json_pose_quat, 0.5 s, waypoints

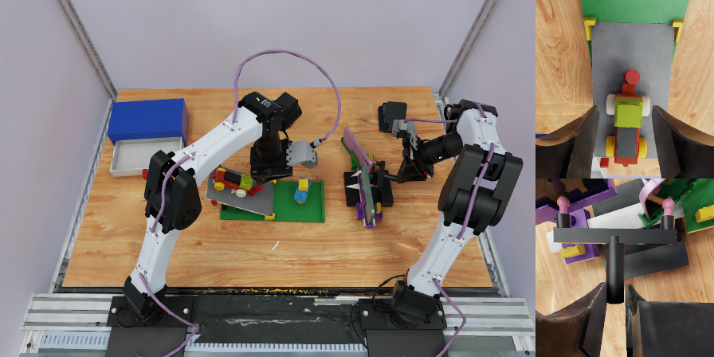R 330 -330 112, 4 71 -71, 94 -26 -21, 16. L 324 35 138, 1 -13 -99, -100 2 -1, 45. Camera -196 -4 958, 52 2 -85, 1 -100 -2
{"right": {"position": [0.330, -0.330, 0.112], "rotation": [0.301, -0.758, -0.528, -0.238], "gripper": 0.016}, "left": {"position": [0.324, 0.035, 0.138], "rotation": [0.040, 0.698, -0.714, 0.050], "gripper": 0.045}}

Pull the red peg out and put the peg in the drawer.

{"right": {"position": [0.325, -0.350, 0.112], "rotation": [0.290, -0.765, -0.517, -0.251], "gripper": 0.000}, "left": {"position": [0.317, 0.033, 0.126], "rotation": [0.039, 0.693, -0.719, 0.034], "gripper": 0.044}}
